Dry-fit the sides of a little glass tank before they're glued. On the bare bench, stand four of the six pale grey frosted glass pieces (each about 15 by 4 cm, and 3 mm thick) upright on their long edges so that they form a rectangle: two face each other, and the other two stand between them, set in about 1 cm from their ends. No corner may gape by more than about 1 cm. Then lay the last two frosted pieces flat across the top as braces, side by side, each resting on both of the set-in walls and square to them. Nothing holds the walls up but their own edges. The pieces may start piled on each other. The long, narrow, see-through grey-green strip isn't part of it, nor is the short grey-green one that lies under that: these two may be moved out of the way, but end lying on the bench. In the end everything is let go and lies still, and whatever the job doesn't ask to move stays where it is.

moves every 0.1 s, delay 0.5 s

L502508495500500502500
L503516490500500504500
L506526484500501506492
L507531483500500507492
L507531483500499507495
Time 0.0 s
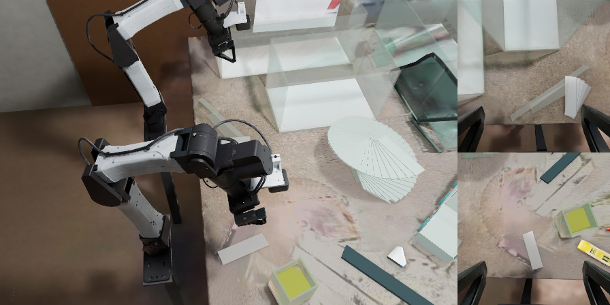C555 R516695352548588507514500401098 L501697488547588504514497401098

L507533483500498507493
L508534483501498507493
L507534483501498508500
L508534483501498508493
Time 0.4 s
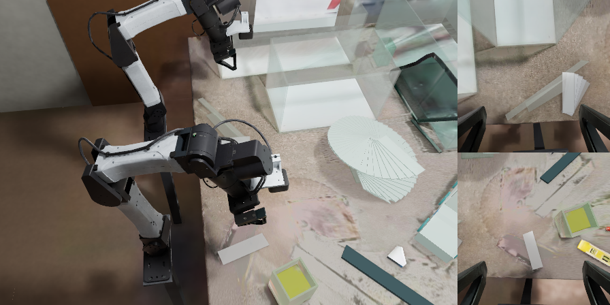C555 R516695352548588507514500401098 L502704483542591502511497401093

L508535483501498508494
L508534483501498508500
L507534482501498508493
L508535482501498508493
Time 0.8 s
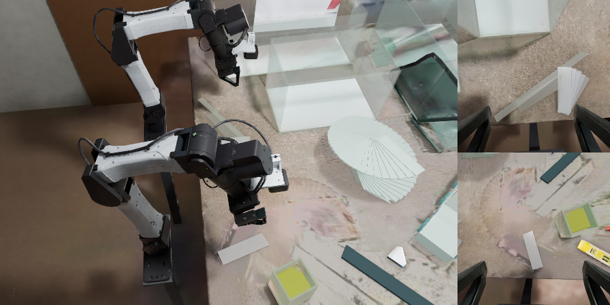C555 R516695352548588507514500401098 L504715476534594500509497400084

L507534482500498507500
L507535482500498508494
L507535481501499508494
L508535481501499508500
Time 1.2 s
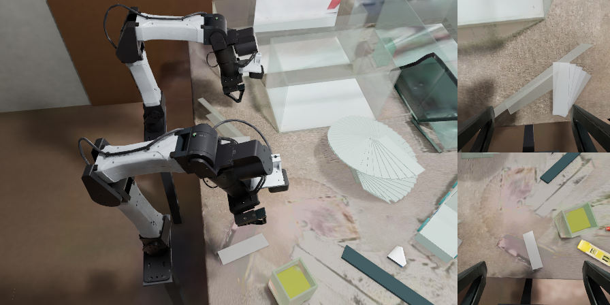C555 R516695352548588507514500401098 L506727469524597500508498400076

L507533482501499507493
L506529485500499506493
L505525486500499505500
L504521488500499505500
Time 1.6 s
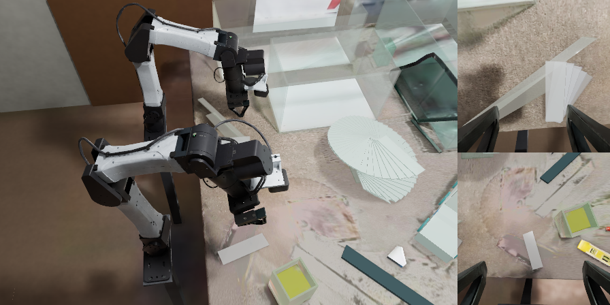C555 R516695352548588507514500401098 L508739462515599499508498400067

L503517489500499504500
L503511492
L505507493
L505507493499500501500
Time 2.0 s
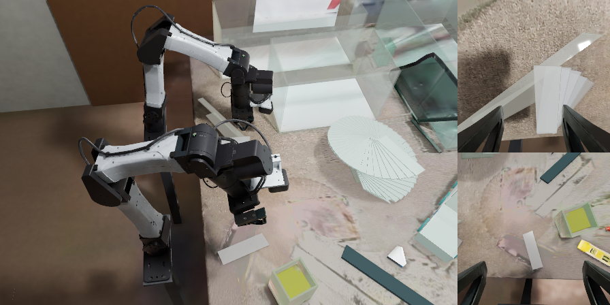C555 R516695352548588507514500401098 L510750456507600499508499400060

L504509492
L504509492
L506507491499500500500
L505507492
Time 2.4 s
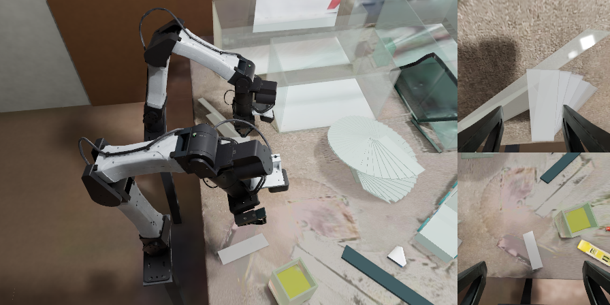C555 R516695352548588507514500401098 L511755454502600500508500400060

L504505493499500501500
L504502494
L504500495
L505499495
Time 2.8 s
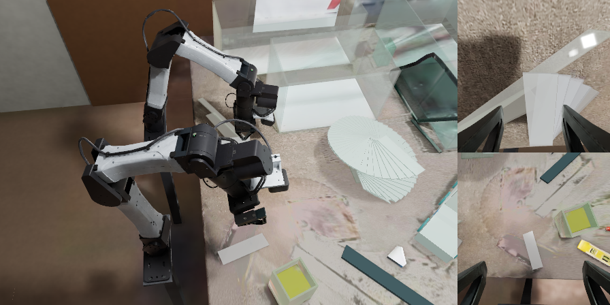C555 R516695352548588507514500401098 L511757453500600500508500400060

L505499495
L505499495
L505498496
L505497497
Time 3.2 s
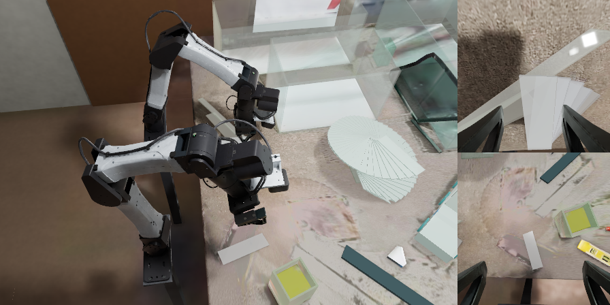C555 R516695352548588507514500401098 L511759452499600500508500400060

L504497498
L502498499
hold
hold
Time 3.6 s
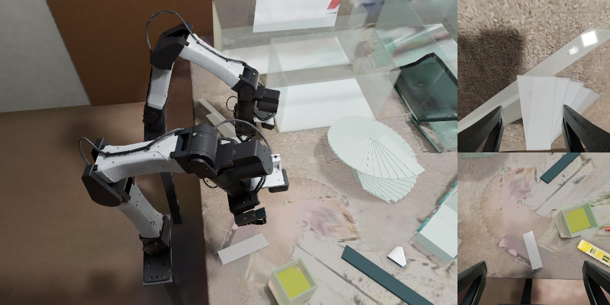C555 R516695352548588507514500401098 L511760451498600500508500400060

hold
L500505500
L500511499500499500500
L499515499
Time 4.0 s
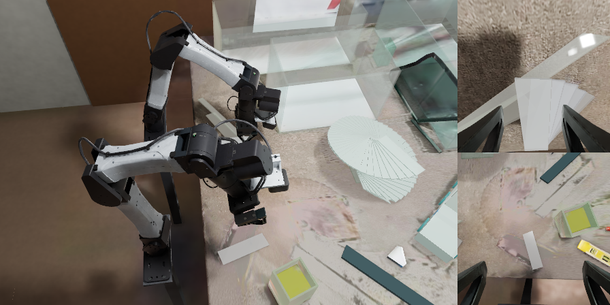C555 R516695352548588507514500401098 L512759451499600499508499400060

L495518500501498502500
L491518501501498504500
L490517502501498504500
L491516503501499503500
L491516503501500503500
L490514503501500503500
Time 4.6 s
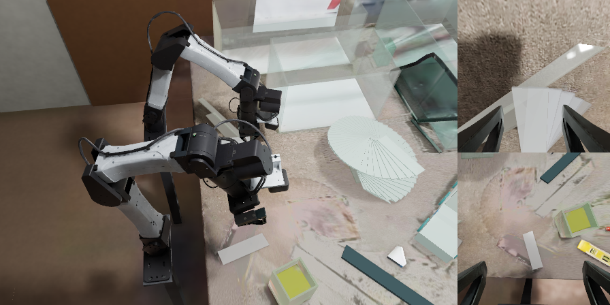C555 R516695352548588507514500401098 L515760450503600499509498400060

L490513503501500504500
L490512503501500503500
L491511502501500503500
L490509503501500503500
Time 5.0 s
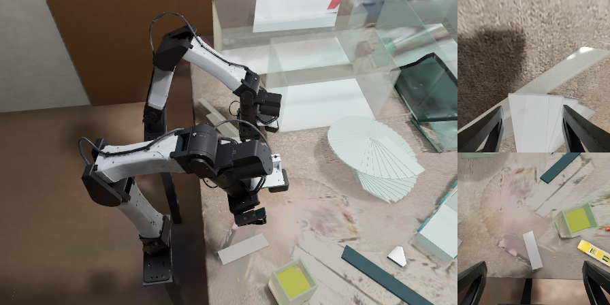C555 R516695352548588507514500401098 L515764450502600499510498401060

L490508503501500503500
L490508503501500503500
L491507503501500503500
L491507502501500503500
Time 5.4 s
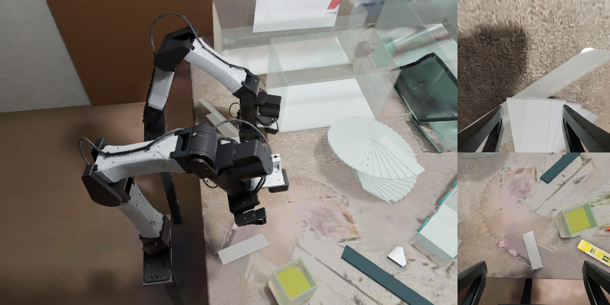C555 R516695352548588507514500401098 L515766450502600499510498401060

L493505502
L495504502
L498502501
hold
L500501500
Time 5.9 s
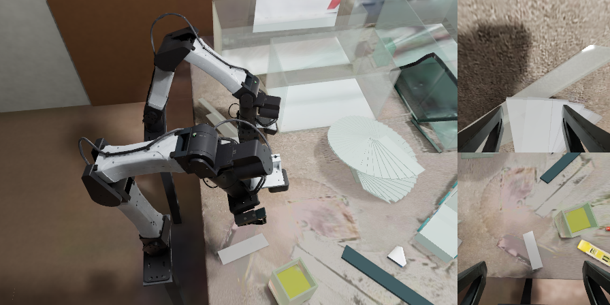C555 R516695352548588507514500401098 L514767450501600499510499401060

hold
L500502500
L500503500
L500503500
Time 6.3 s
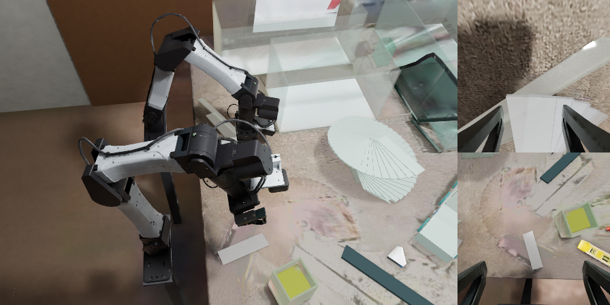C555 R516695352548588507514500401098 L512768450499600499510499401060

L499502500
L499502500
L499502500
L499502500
L499502500
L499502500
L499502500
R499506508503499503500 L499501500500500501489
R497511517506498505500 L499501500500500501489
R496519528510497509488 L499501502501500501480
R495523538514496511488 L499501503501500500485
R495522538515497511494 L499500503502500500491
R494521540516497511491 L499497503502500501491
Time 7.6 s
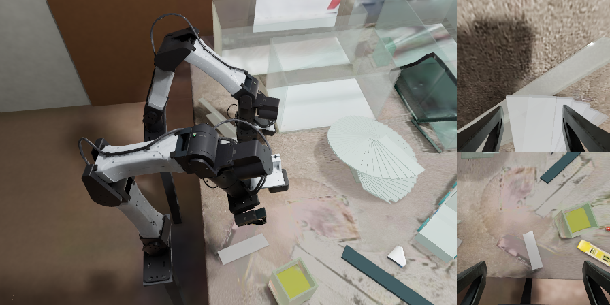C555 R516696352548588507514500401098 L513768450500600498510498401054

R494521542516497511491 L499494503502500500491
R495519540516497511500 L501492503
R495520541516497511492 L502485501500500499490
R495520542517497511492 L502479499498500499490
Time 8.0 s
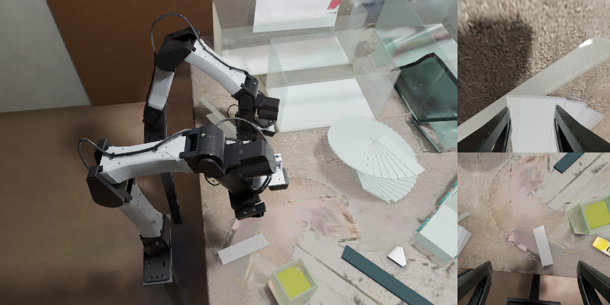C555 R515702359539591515517508402087 L512768449500600498510498401044

R494519541516497511500 L506475496497500498490
R494519542516497512491 L512471488491499495490
R493519543517497513491 L517468480485499492490
R493518541516497512495 L516468477483499492490
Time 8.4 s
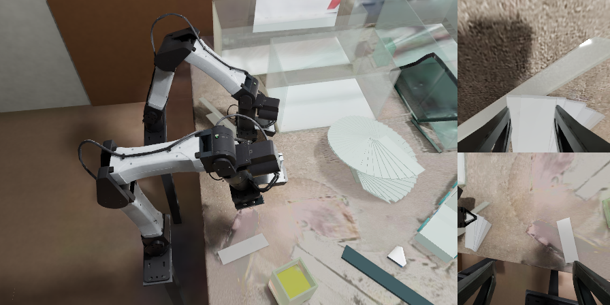C555 R513709370527592528519523405076 L512768450499600498510498401044

R492518541517497513491 L516465473480499492490
R491518543517497513491 L517461471478499491490
R491517541516497513500 L517460472478498491490
R490517541516497514492 L517458471476498491490
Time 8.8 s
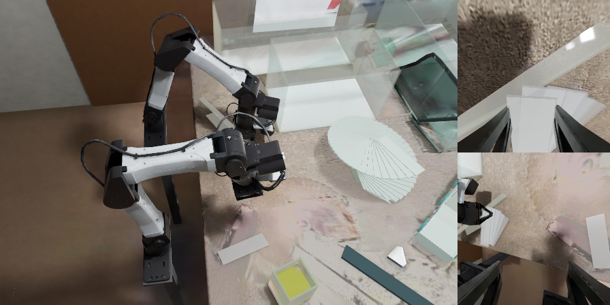C555 R512717382516590541519538409064 L510766449495600497510497401044

R490517542517497514493 L518456470475498490490
R490514537515497513500 L518457472477498490490
R490512532512498511500 L519454469475498490490
R491511528509498508500 L520451466472497490490
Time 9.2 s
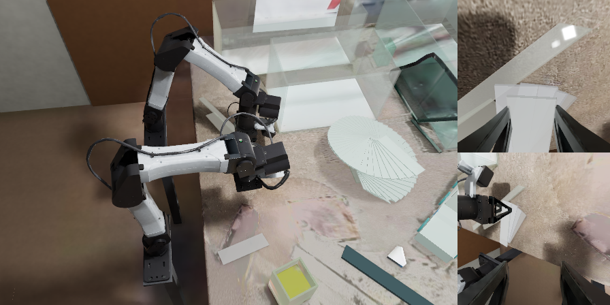C555 R510726395502584555516554417053 L511763442494598481511481402044

R491511525507499506500 L521448463469497489490
R492511521504499505500 L518447463469497490490
R493507515503500505500 L513452472475498492490
R494508515502500504500 L508456478479499494490
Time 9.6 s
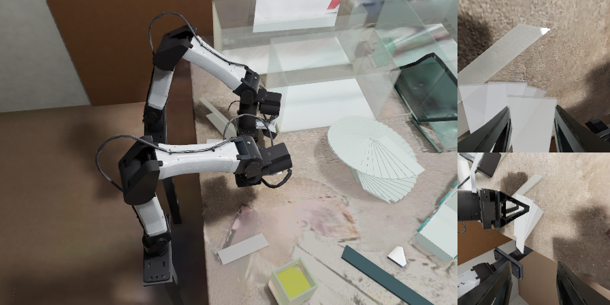C555 R509732404493577564513564424047 L512760436495594465512466407044

R495510516502500503500 L507460481481499494490
R494508513502500503500 L507463485484499493490
R494508511501500504494 L504467490488499494490
R496507511501500503494 L502470494491500495490
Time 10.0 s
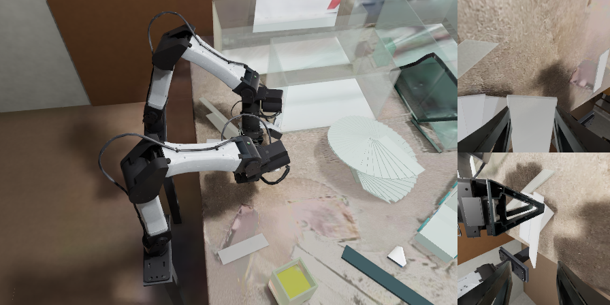C555 R507736411490574567512568427047 L516754425502582443513443419044

R496508512 L502471496493500495490
R495509510 L503472496493500494490
R495507508 L503472497494500494490
R496506508 L503476498495500495490
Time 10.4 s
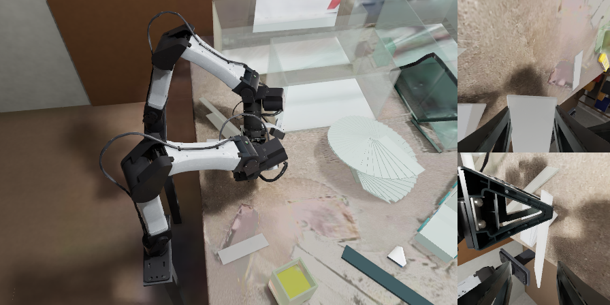C555 R507739414490573568511568428045 L518751421503576435514435425044

R497507508 L503485499497500496490
R497508508 L503493499
R496506506 L503496500
R497504505 L503497500
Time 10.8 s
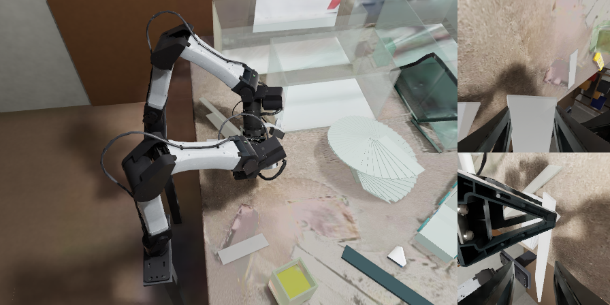C555 R506741416490572568511569428041 L517749421504574433514433427044

R497502504 L503497500
R498502503 L503497500
R498502503 L502497500
R498502503 L502499500
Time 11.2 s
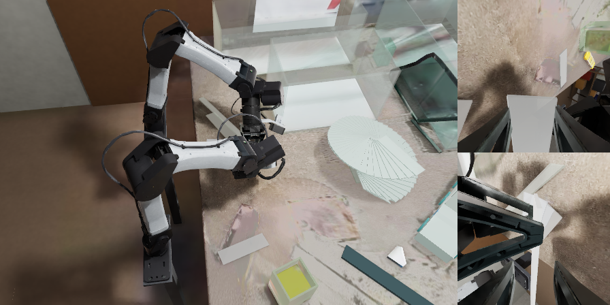C555 R506742418489572568510569428041 L518745420506571430512430430044

R498502503
R498501502
hold
hold
